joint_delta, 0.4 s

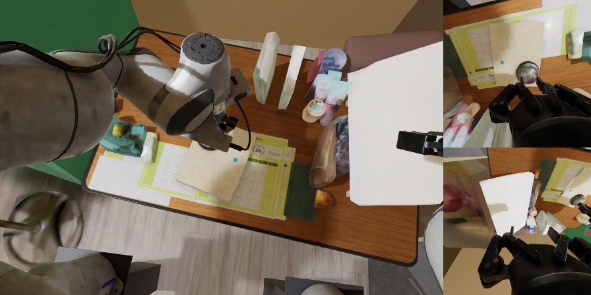R joints -4 -63 -7 -162 -3 126 -9, 343 -352 372, 45 1 -90, -2 100 0, 88. L joints -14 9 -18 -136 3 145 -21, 428 38 99, -1 0 -100, 26 97 0, 40. Camera 128 -28 856, 31 4 -95, 13 -99 0

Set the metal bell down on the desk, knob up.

L500510503486509524495500
